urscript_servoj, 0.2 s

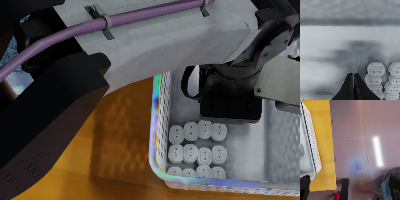R joints -12 75 90 -79 -6 -12, 273 -270 300, 45 1 -89, 2 -100 0, 90. L joints -39 118 84 -54 0 38, 304 -17 41, 3 -2 -100, -98 -22 -2, 1. Camera 25 -6 770, 33 10 -94, 29 -96 0
servoj([-0.2178, 1.3033, 1.5659, -1.3841, -0.1069, -0.2139]) # right
rq_move(0) # right
servoj([-0.6843, 2.0674, 1.4729, -0.9402, -0.0039, 0.6670]) # left
rq_move(252) # left

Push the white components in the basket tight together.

servoj([-0.6880, 2.1035, 1.4301, -0.8866, -0.0037, 0.6545]) # left
rq_move(254) # left
